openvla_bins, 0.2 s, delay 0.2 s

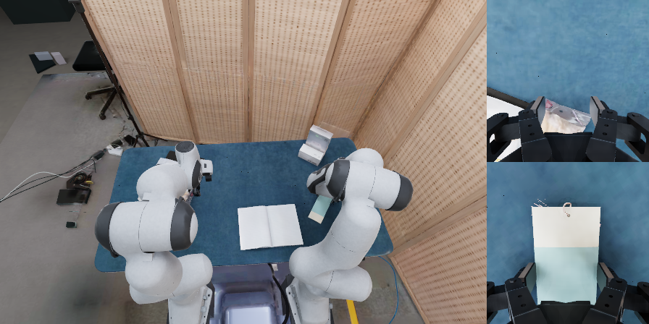R 431 187 1346, 0 56 83, 85 44 -30, 65. L -217 127 1223, 0 57 82, 13 82 -56, 50. Camera 1227, 0 -57 -82

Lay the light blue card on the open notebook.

123 118 109 128 127 125 74 128 128 128 128 128 128 150
